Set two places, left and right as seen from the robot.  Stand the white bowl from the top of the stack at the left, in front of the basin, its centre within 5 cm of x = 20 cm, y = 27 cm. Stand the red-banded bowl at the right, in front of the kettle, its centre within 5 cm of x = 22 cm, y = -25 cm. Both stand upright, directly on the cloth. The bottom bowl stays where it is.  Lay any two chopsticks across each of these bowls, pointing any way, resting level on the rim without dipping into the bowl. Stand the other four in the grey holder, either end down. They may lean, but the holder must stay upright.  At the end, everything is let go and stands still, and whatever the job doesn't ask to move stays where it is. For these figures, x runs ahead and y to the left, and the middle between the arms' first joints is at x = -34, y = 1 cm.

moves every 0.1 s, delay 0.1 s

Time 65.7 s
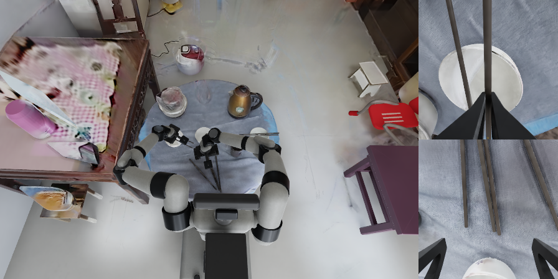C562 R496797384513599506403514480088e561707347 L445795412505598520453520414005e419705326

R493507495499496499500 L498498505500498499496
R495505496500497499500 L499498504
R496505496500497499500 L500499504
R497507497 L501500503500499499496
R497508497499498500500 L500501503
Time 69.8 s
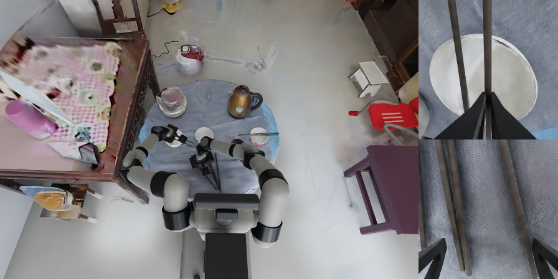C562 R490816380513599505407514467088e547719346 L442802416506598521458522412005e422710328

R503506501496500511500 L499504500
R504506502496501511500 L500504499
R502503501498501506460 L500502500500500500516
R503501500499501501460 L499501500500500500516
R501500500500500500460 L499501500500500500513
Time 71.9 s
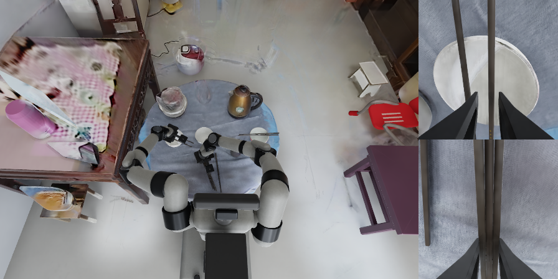C562 R491807381496600504406497465019e559714347 L443801417507597522458523412020e422710328

R509487506505501500490 L498494498
R509487505504501501490 L498494498
R509486506504501501490 L498494497
R509487506504501501490 L498494498
R508488505505501501490 L498494497
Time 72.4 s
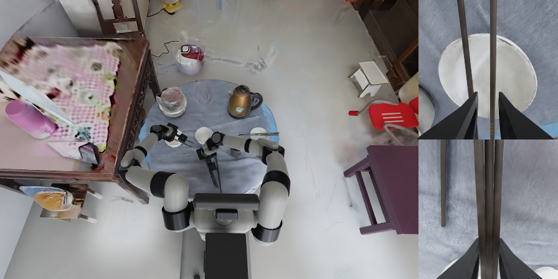C562 R494800384494599512406498465019e565709346 L443798416507597522458523412020e421708327

R509488505505501501490 L498493496
R509488505505501501490 L499493496
R509487507505501501490 L498493496
R508487507505500501490 L498493496
R508487507505500501490 L498493496
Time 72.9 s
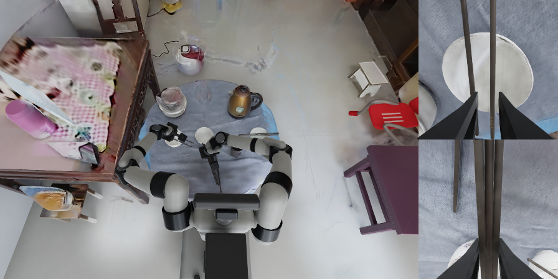C562 R497794386491598519406498466019e571704345 L443795416507597522458523412020e420706326

R508487506506501502490 L498493496
R508487506506501502490 L499493496
R508488506505501501490 L499494496
R508487507505501501490 L498494495
R507487506505500502490 L498494494
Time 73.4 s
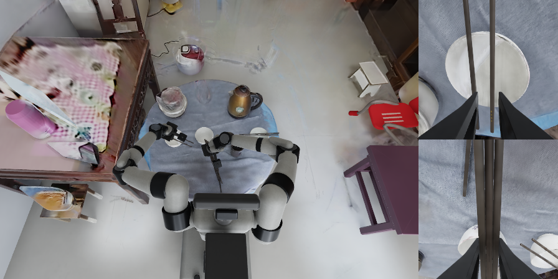C562 R500787388489595528406499466018e577700343 L443792415507597522458523412020e419704325

R507487505505500502490 L498494494
R508487506505501502490 L498493494
R507487506505501502490 L498494494
R508487506505500501490 L498494494
R507487505505500501490 L498494494
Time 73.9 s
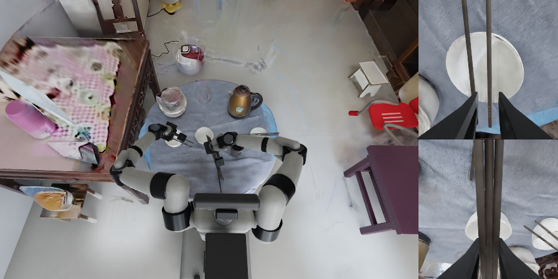C562 R502780390486592535406499466018e582695341 L443790413507597522458523412020e417702324

R507486506506501502490 L499495493
R508487506506501502490 L498496492
R509488506505500502490 L498496492
R508487506505500502490 L498496492
R507486506506501502490 L498495493
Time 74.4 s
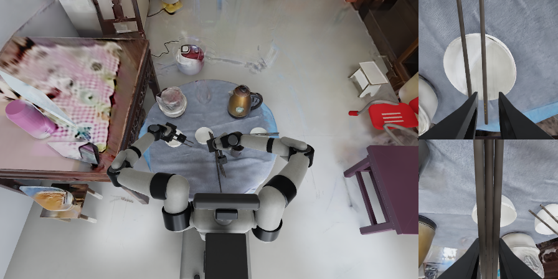C562 R505774393483589543406499465019e586691338 L443788410507597522458522412020e416699322

R507487505506501502490 L499496492
R508487505505500502490 L499496492
R507489505504500502490 L499496493
R507489506505501502490 L498496494
R507488506506500502490 L499497493
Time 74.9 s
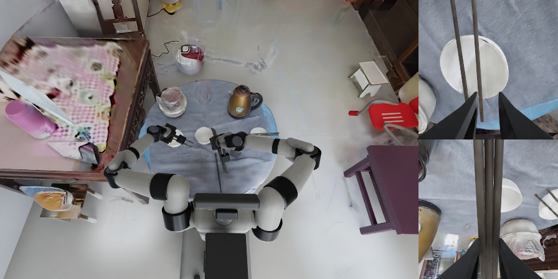C562 R508768395481584551406499466019e590688335 L443786407506598521457522412020e415697320

R508488506506500502490 L499498491
R509487507506501502490 L499497491
R509487506506501502490 L498497491
R508487506506500502490 L499496492
R508489506505500502490 L499497492
